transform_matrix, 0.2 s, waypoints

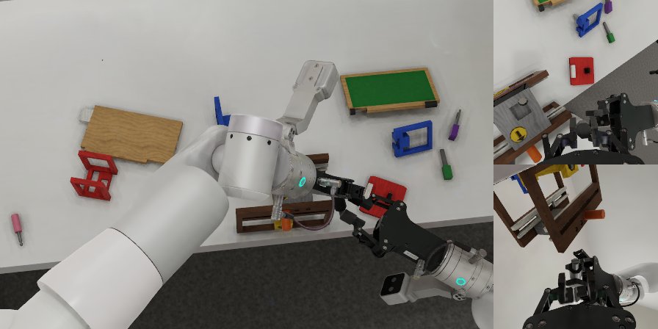R 494 -103 126, 56 81 18, -82 51 26, 27. L 520 -74 150, 13 -49 -86, -40 -82 41, 17. Camera 193 89 1060, 38 -5 -92, -12 -99 0
right matrix: -0.117 -0.819 0.561 0.494 0.287 0.513 0.809 -0.103 -0.951 0.256 0.175 0.126; gripper: 0.027
left matrix: 0.907 -0.401 0.127 0.520 -0.295 -0.821 -0.489 -0.074 0.300 0.406 -0.863 0.150; gripper: 0.017

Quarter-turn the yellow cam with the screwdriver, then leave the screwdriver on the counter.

right matrix: -0.234 -0.791 0.565 0.491 0.311 0.490 0.815 -0.110 -0.921 0.366 0.131 0.123; gripper: 0.028
left matrix: 0.907 -0.365 0.211 0.525 -0.250 -0.869 -0.427 -0.061 0.339 0.334 -0.879 0.175; gripper: 0.000
